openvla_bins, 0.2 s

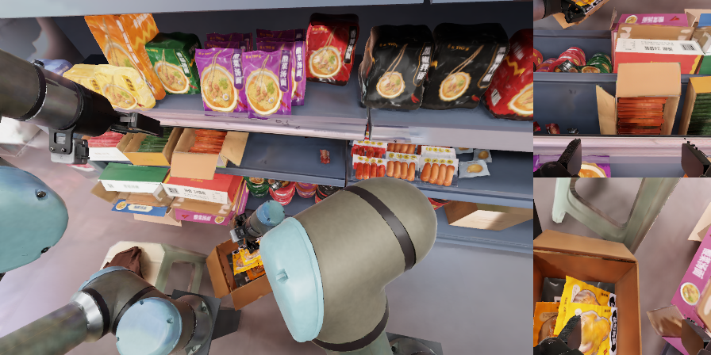R -103 243 872, -40 45 80, -44 -86 26, 87. L -277 -104 485, 16 3 99, -98 -10 16, 87. Camera 1308, -9 -53 -85

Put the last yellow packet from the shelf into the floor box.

done
